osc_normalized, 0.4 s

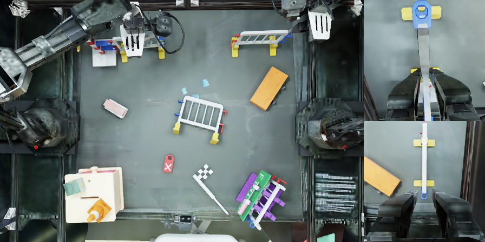R 288 -294 177, 0 29 -96, 100 4 1, 21. L 274 158 90, 0 2 -100, -100 -7 0, 7. Camera 8 -8 853, 2 3 -100, 0 -100 -3

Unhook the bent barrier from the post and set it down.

[0.000, 0.000, 0.000, 0.000, 0.000, 0.000, 0.30, 0.014, 0.000, 0.110, -0.019, -0.027, 0.002, 1.00]
